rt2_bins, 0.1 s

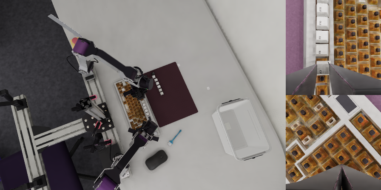R 188 -161 34, 17 21 -96, 77 -64 0, 0. L 240 31 61, 7 -32 -94, -100 0 -8, 14. Camera 149 -227 1201, 9 22 -97, 93 -36 0

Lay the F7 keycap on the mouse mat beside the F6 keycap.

0 128 128 128 128 128 128 255 145 124 126 128 133 129 255
